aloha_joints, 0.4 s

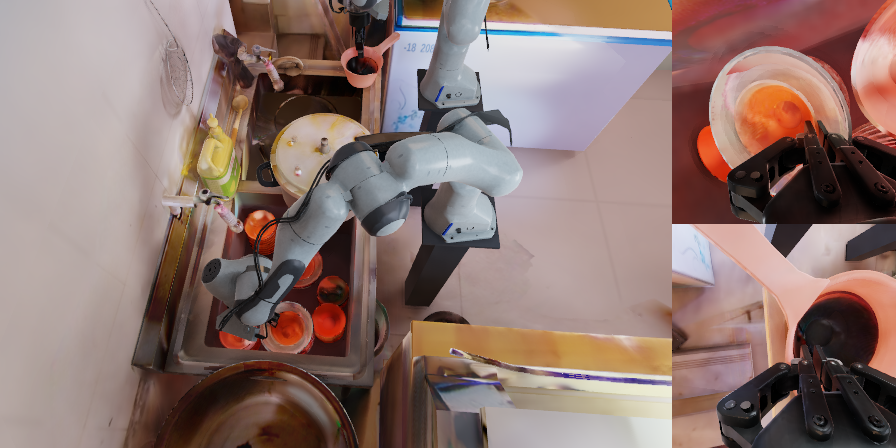R joints -3 -6 -20 -163 12 146 -32, 299 -366 74, -10 22 -97, 6 98 21, 10. L joints 34 64 -7 -81 29 124 117, 521 612 -124, -36 13 -92, 87 -30 -39, 8. Camera 314 939 1211, 2 -46 -89, -100 -7 1
[0.587, 1.110, -0.126, -1.409, 0.505, 2.164, 2.039, 0.09, -0.058, -0.108, -0.353, -2.842, 0.207, 2.556, -0.560, 0.11]

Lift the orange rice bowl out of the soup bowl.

[0.585, 1.107, -0.127, -1.411, 0.506, 2.154, 2.038, 0.00, -0.061, -0.112, -0.352, -2.844, 0.205, 2.555, -0.560, 0.12]
